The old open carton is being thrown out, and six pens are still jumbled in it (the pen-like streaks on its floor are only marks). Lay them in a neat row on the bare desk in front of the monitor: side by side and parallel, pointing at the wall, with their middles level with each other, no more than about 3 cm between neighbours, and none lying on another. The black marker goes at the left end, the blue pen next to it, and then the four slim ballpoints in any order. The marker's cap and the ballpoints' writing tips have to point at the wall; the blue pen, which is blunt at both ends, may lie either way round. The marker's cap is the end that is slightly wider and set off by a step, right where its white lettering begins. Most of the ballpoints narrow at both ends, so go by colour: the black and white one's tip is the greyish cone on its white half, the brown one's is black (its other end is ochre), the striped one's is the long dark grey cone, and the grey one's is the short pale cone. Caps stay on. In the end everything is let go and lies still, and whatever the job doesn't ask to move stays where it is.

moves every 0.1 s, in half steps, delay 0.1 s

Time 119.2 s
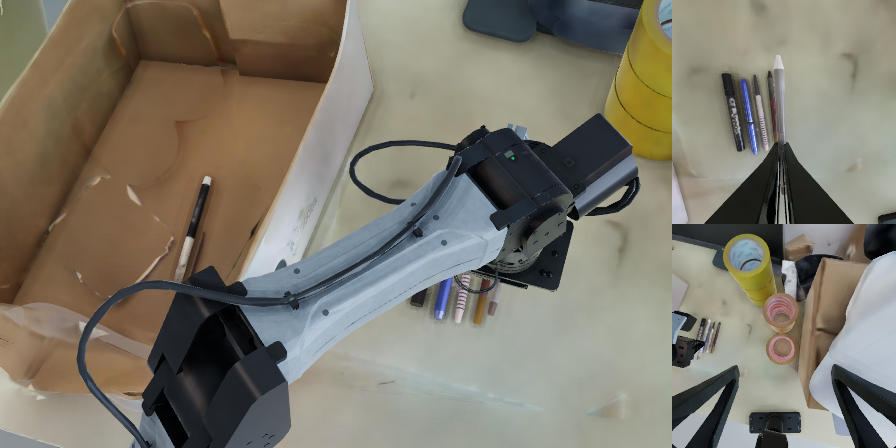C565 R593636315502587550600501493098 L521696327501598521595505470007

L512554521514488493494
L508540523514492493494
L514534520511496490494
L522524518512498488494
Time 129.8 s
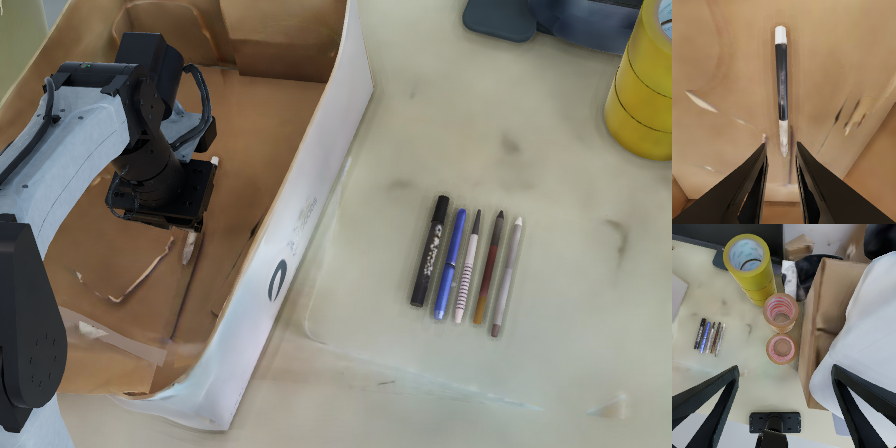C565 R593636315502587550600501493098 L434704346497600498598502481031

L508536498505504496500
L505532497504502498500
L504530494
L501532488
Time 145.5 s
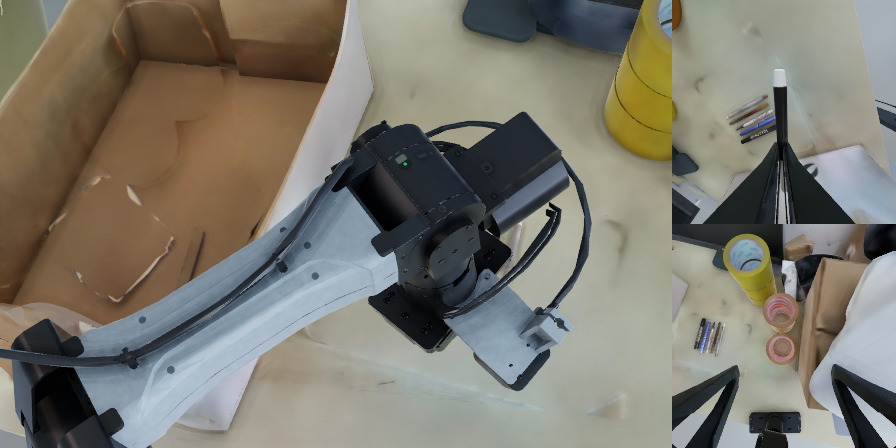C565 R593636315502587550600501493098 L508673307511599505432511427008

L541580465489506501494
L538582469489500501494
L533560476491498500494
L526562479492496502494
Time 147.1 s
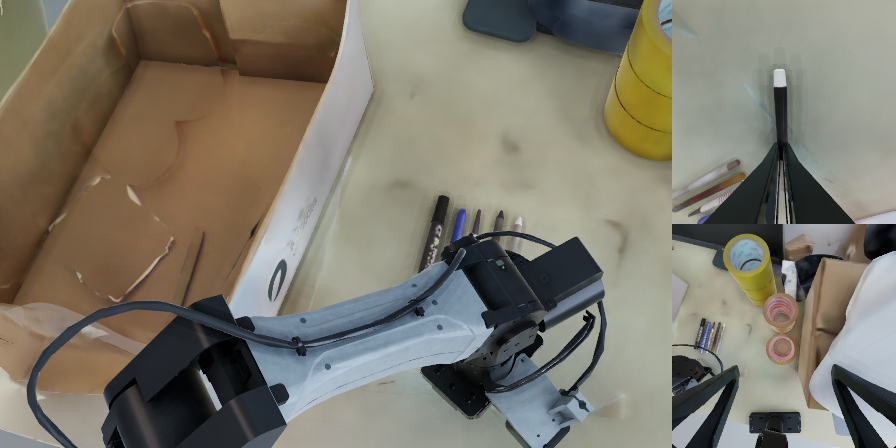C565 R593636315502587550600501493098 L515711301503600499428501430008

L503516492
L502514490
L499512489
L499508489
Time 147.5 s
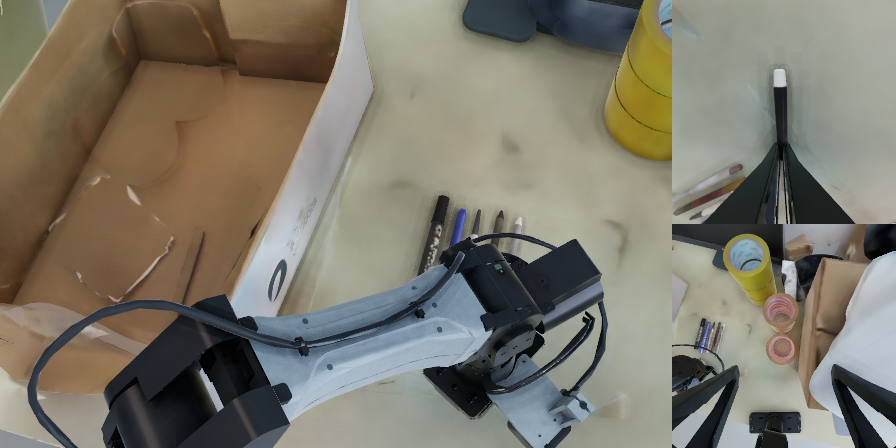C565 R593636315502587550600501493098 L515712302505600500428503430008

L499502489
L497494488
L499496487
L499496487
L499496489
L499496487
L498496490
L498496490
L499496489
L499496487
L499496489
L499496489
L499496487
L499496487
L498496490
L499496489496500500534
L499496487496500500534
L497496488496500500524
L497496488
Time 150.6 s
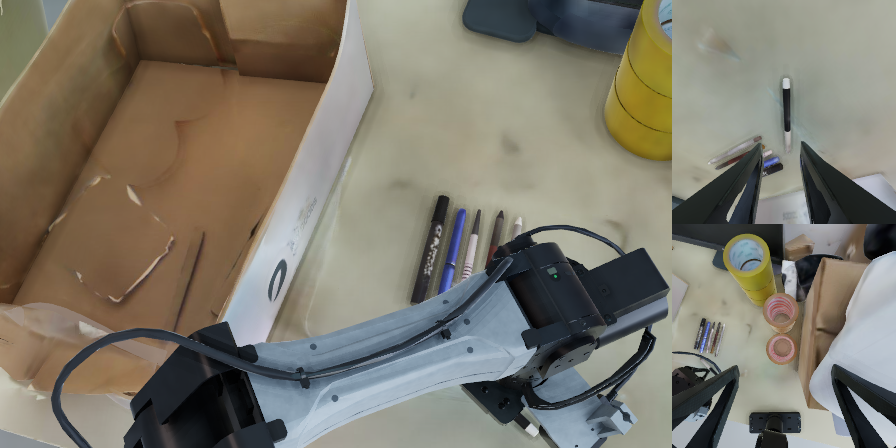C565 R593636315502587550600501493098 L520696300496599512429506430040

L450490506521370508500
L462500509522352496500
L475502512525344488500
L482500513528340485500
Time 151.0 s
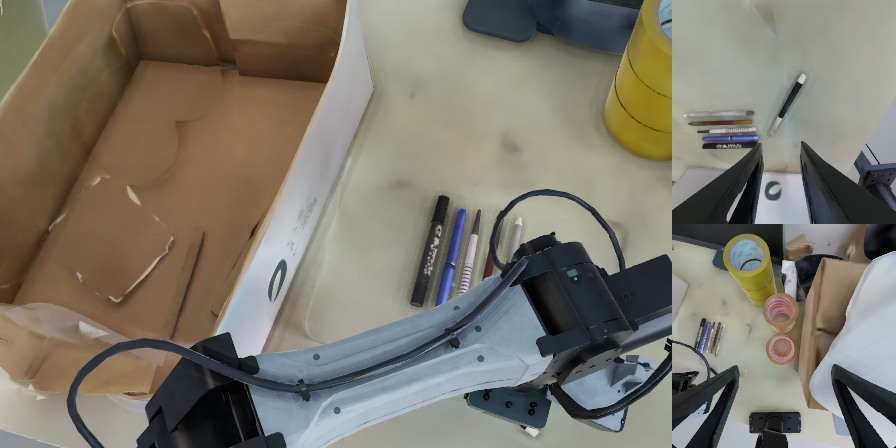C565 R593636315502587550600501493098 L517692299487598515476512404040

L484500512527338483500
L484500512527336483500
L485500511527336483500
L485500511529336482500
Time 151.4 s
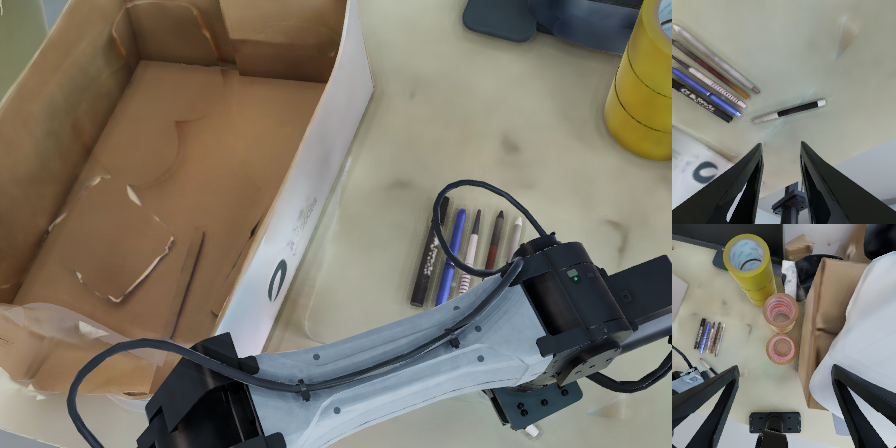C565 R593636315502587550600501493098 L516692299486598514550520415040

L485500511529336482500
L486500513529336482500
L486500513529336482500
L486500513529336482500
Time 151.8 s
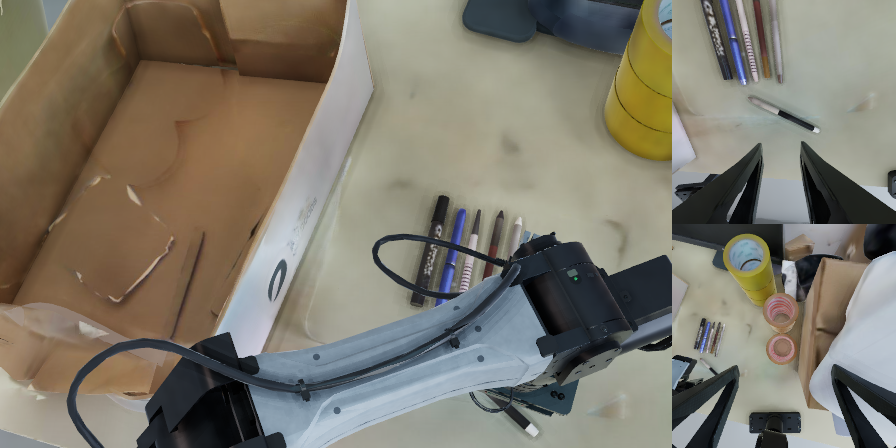C565 R593636315502587550600501493098 L516692298485598513596518476040

L486500513529336482500
L486500513529336482500
L491530513521380488500
L493560514515426495500
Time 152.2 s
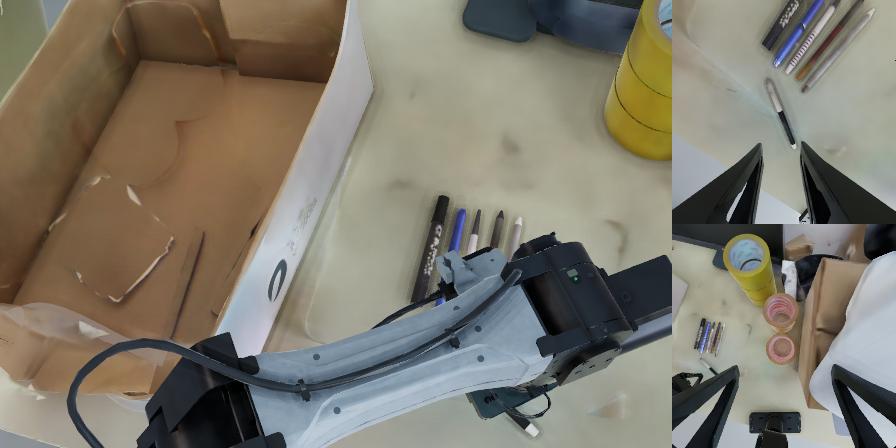C565 R593636315502587550600501493098 L517692298486598512586507550040

L498584514509462500500
L503578516508480498500
L508568518509488496500
L506556517508492494500
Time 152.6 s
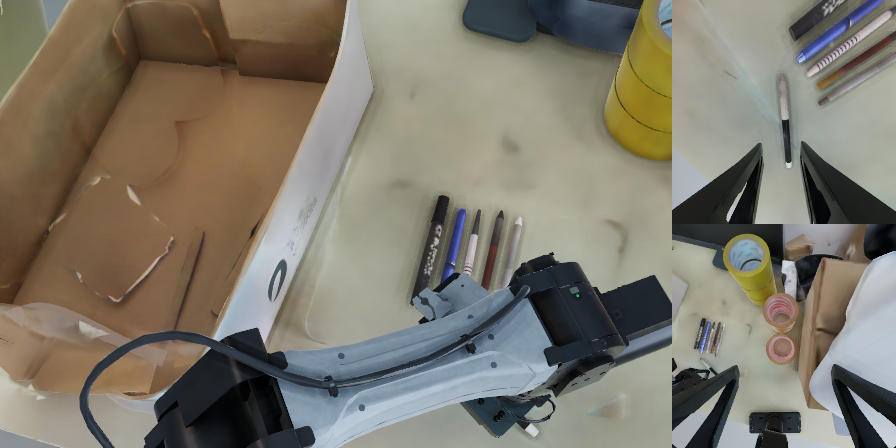C565 R593636315502587550600501493098 L516703297483598510574506567040

L506544517509494496500
L503540516507494497500
L503536516507496497500
L498536514507496497500
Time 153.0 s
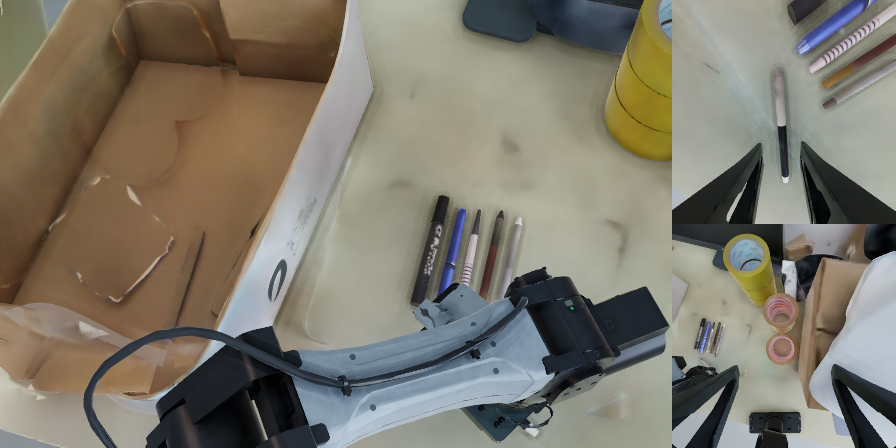C565 R593636315502587550600501493098 L517708297485598511573504568040

L497534512506496499500
L498528514506496499500
L500522513506496499500
L495520513506496499500
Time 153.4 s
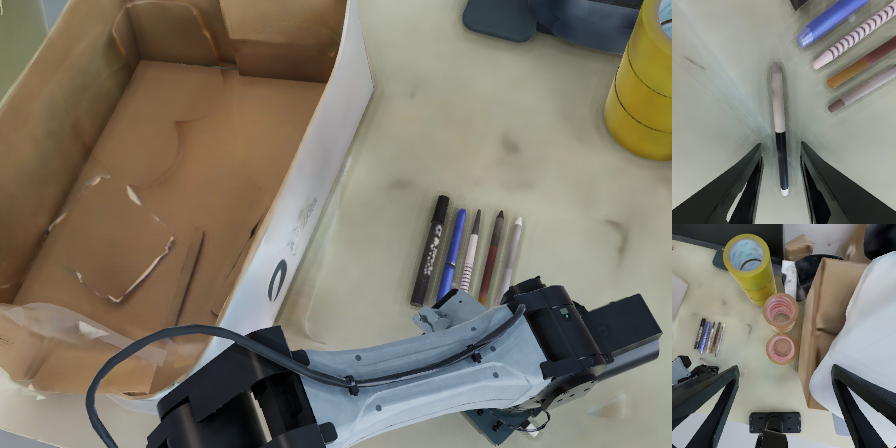C565 R593636315502587550600501493098 L517712298487598512573502568040

L493516512505496502500
L493510512505496502500
L493502512504496503500
L492504511504496503500
L493504512504496503500
L492504511504496503500
L492504511504496503500
L492504511504496503500
L492504511504496503500
L492504511504496503500
L492504511504496503500
L492504511504496503500
L492504511504496503500
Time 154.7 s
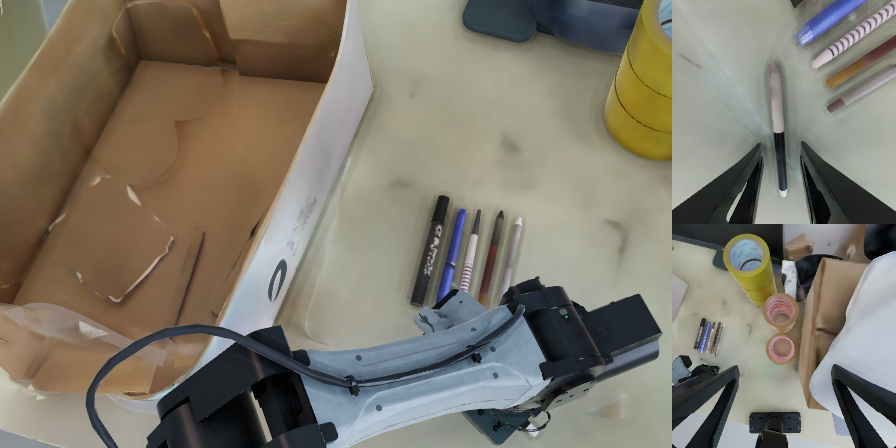C565 R593636315502587550600501493098 L517712298487598512573502568040

L492504511504498503500
L492504511
L492504511
L496502506504498503460
L501502502504498503460
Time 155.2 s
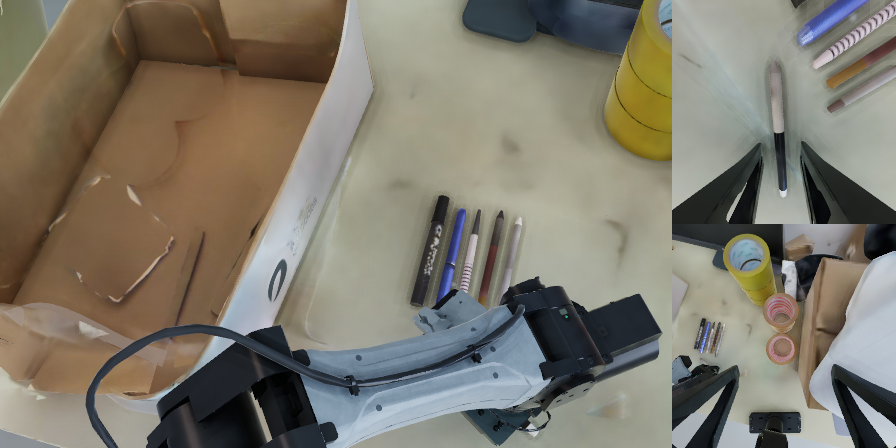C565 R593636315502587550600501493098 L517712298487598512573502569029

L503502501505498502483
L503500501504500503494
L504500503504500503494
L504500503504500503494
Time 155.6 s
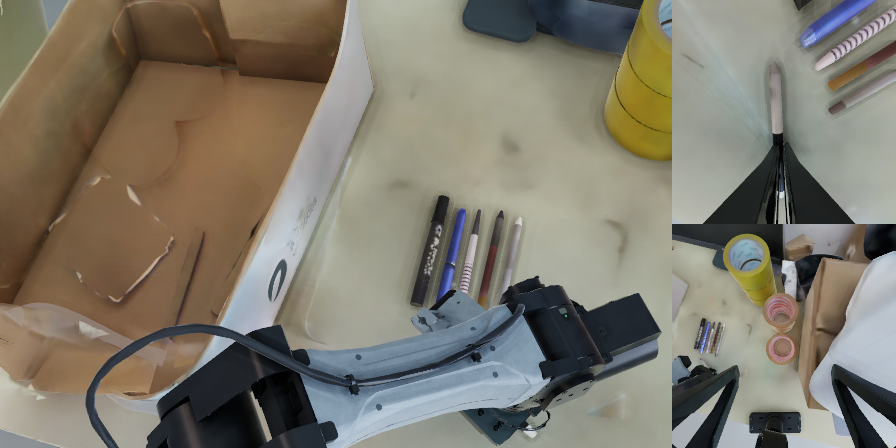C565 R593636315502587550600501493098 L517712298487598512572502570007

L504476503504504503494
L504450503504508503494
L509432514503524501494
L510420522501540502494
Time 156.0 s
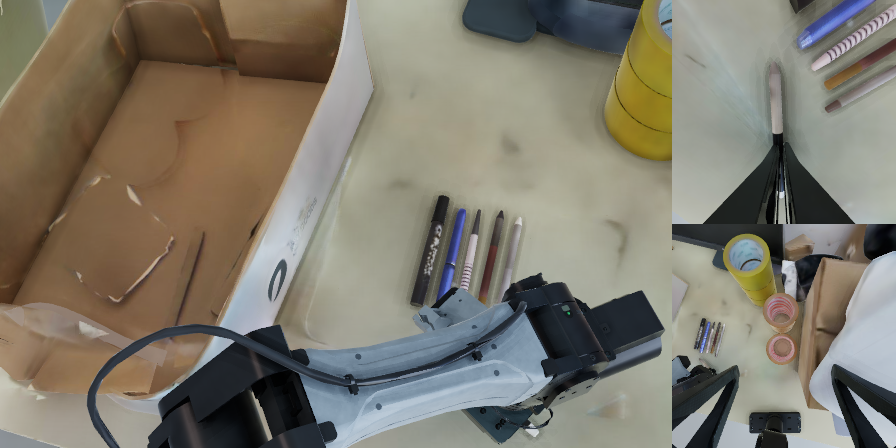C565 R593636315502587550600501493098 L518710298487598512572501569007

L510426535499552503494
L509432547497560504494
L507448557498562505494
L507464558500564509494
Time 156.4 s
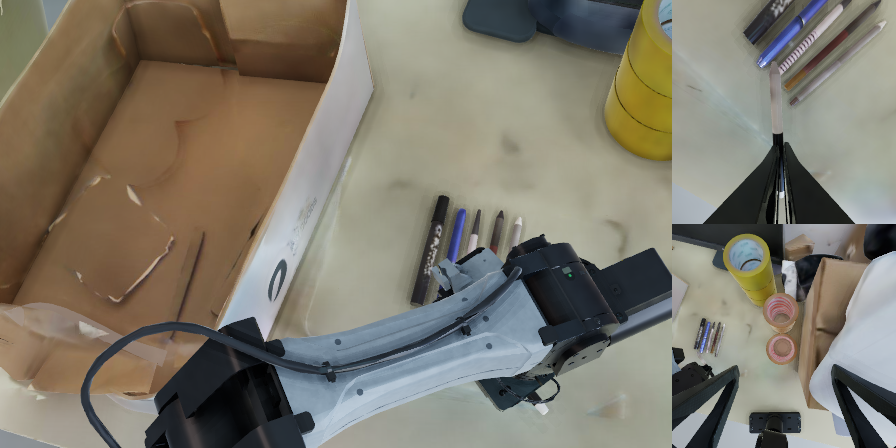C565 R593636315502587550600501493098 L521701304492599514585499553007

L509482553497566508494
L513488551496566506494
L516490552495566504494
L521490554496566502494
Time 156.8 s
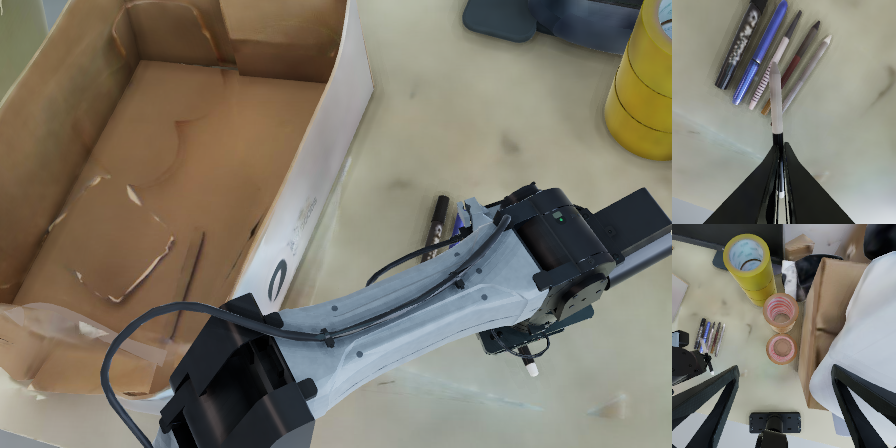C565 R593636315502587550600501493098 L522699315494599515596501529007

L523494544497560499494
L525496535499552498494
L528498527500546496494
L535496528503542492494
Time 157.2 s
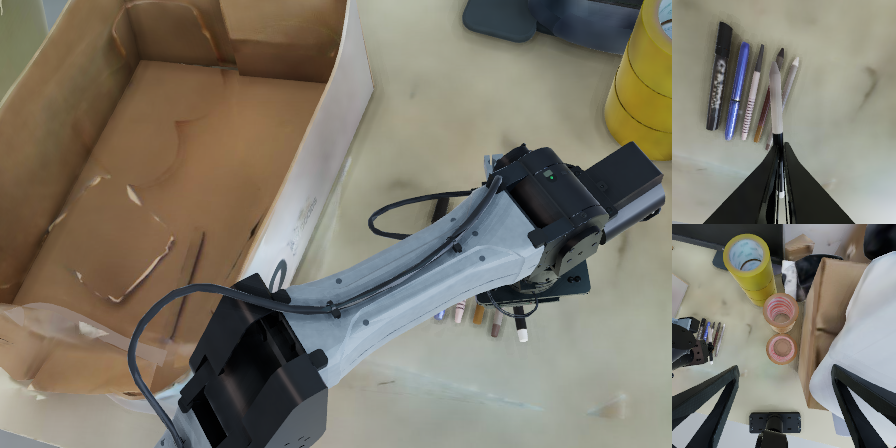C565 R593636315502587550600501493098 L524700323497599516600502505007

L530518530502548495494
L529534533504550494494
L529536528504544494494
L526540519504532494494
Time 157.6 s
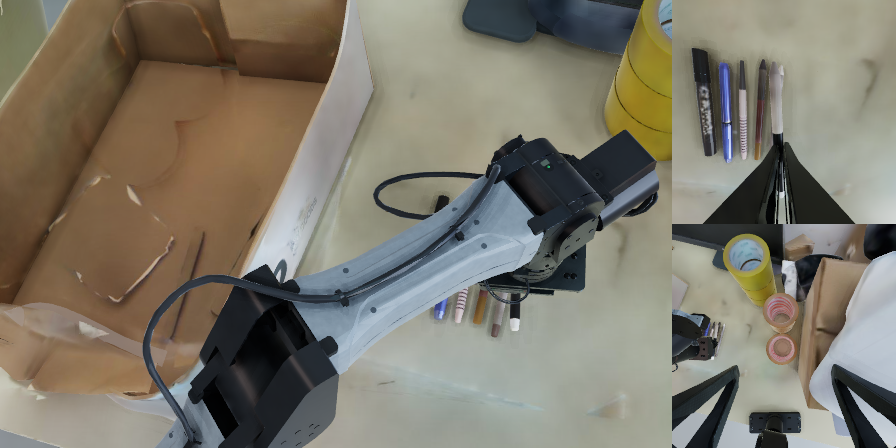C565 R593636315502587550600501493098 L525704327498599516599504487007

L527540510503522492494
L524536504501514493494
L527530501503512492494
L530520497502510490494
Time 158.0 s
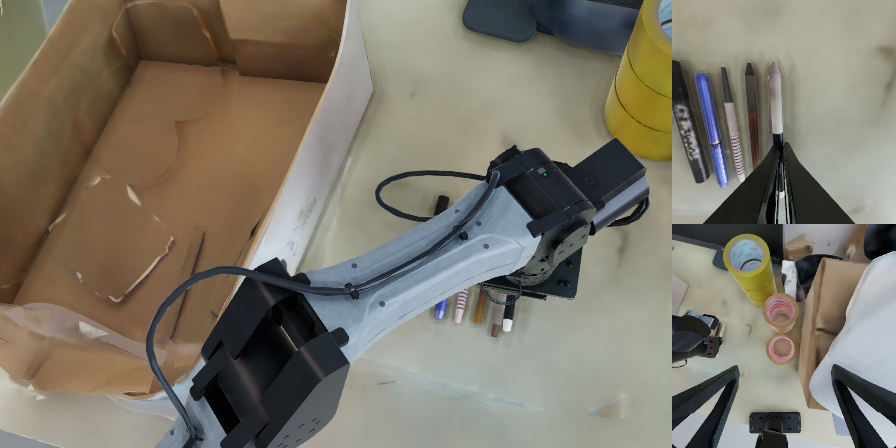C565 R593636315502587550600501493098 L526710328499599516598505478007

L528518494503510492494
L529514491503510492494
L527512492503510492494
L522510490502510495494
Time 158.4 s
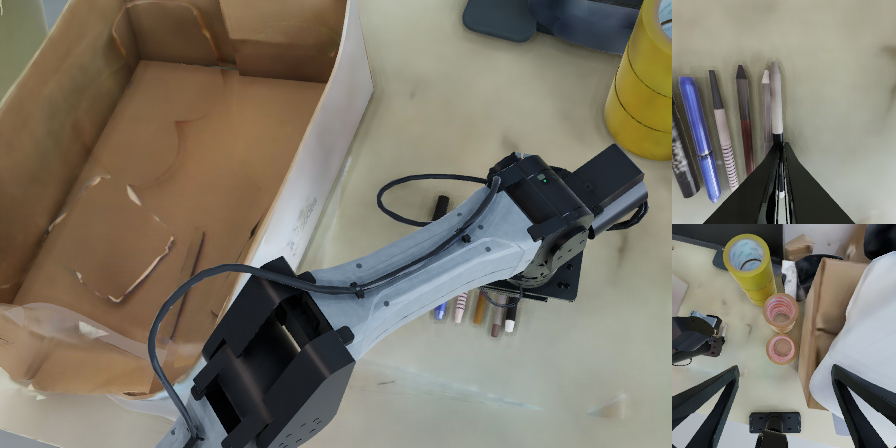C565 R593636315502587550600501493098 L526712329500599517597504478007

L521510488500508496494
L518502487500508496494
L518496487498508496494
L518496487498508496494
L518496487500508496494
L521496488500508496494
L521496488500508496494
L521496488500508496494
L521496488500508496494
L521496488500508496494
L519496489500508496494
L518496492500506496494
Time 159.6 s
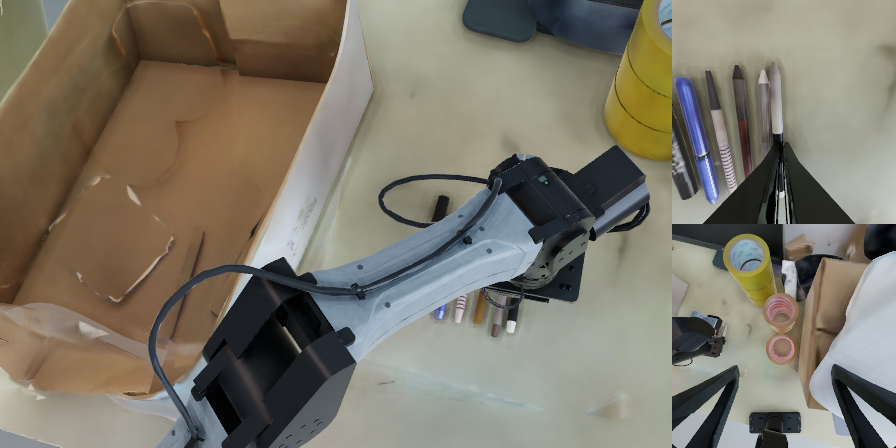C565 R593636315502587550600501493098 L527712328500599517597504476007

L511496499
L507496506
L505496506
L505496506
L505496506
L505496506
L505496506
L505496506
L504496505
L504496503
L504496503
L504496505
L504496503
L504498503
L504496503
L503498505
L503496505
L502498504
L504498503
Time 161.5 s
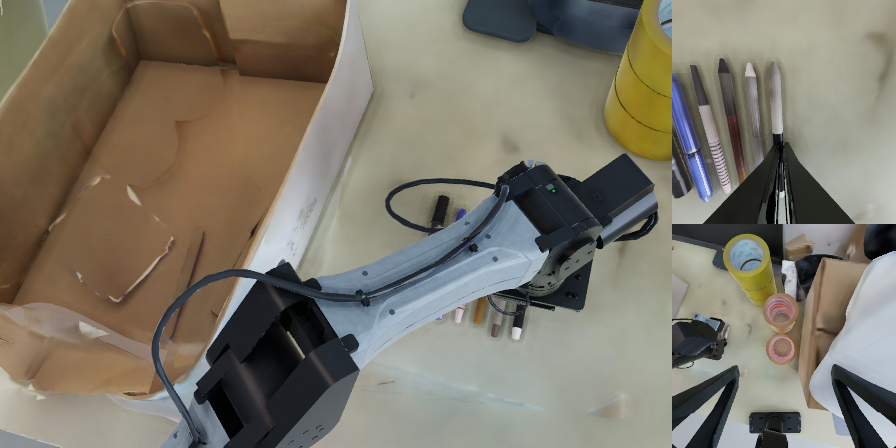C565 R593636315502587550600501493098 L528712327501599517596503474007

L504498503501500497514
L504496503501500497511
L502496504501500497509
L501498506
L501496506
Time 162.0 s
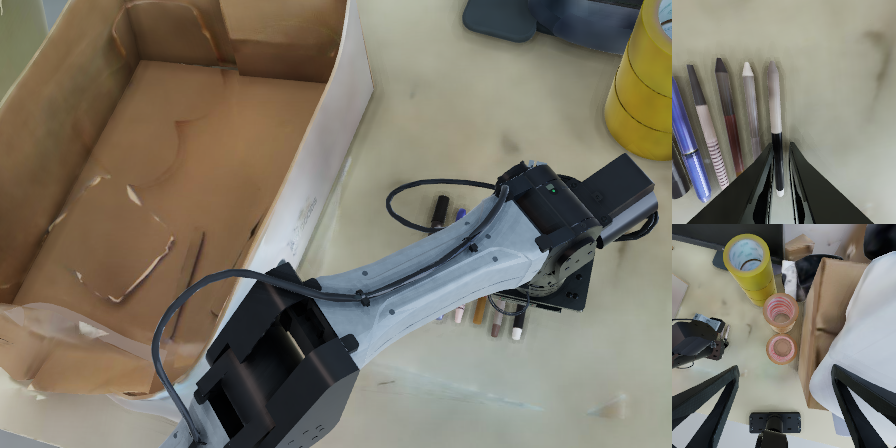C565 R593636315502587550600501493098 L529712327502599516596503474018

L501498506
L501496506
L499496507
L501470506
L501444506
L504410509
L495392504
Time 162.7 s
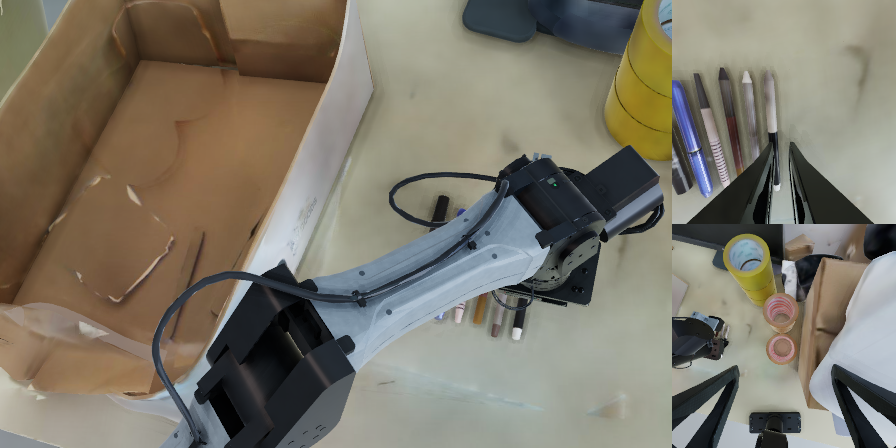C565 R593636315502587550600501493098 L531707328505598518596500473018

L485398496501498502500
L473410489501498502500
L464442484500498504500
L473442490504498498500
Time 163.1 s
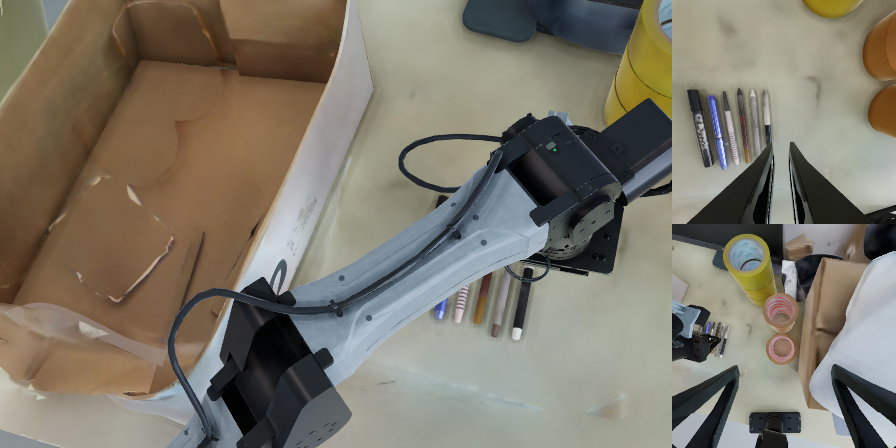C565 R593636315502587550600501493098 L533693329510597521596496473018

L480442496506498495500
L487440500507498492500
L490444502507498492500
L493450503507498492500
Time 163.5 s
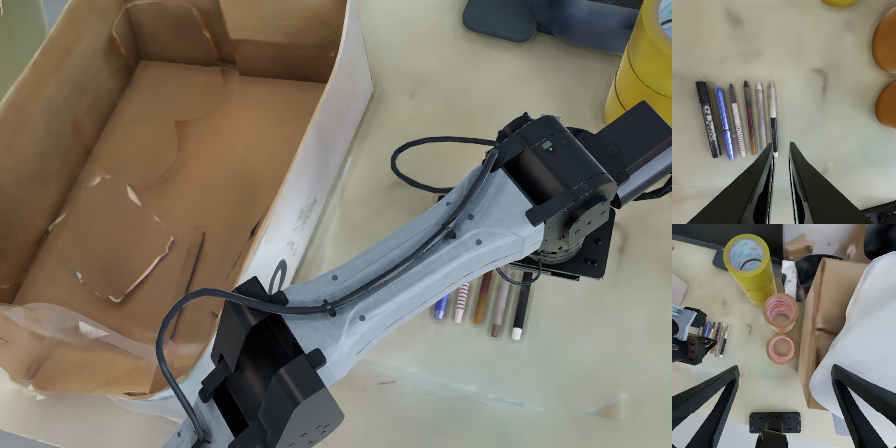C565 R593636315502587550600501493098 L531692328508598519596498473018

L493454503507498492500
L493452503507498492500
L495450504507498492500
L497446508509498491500
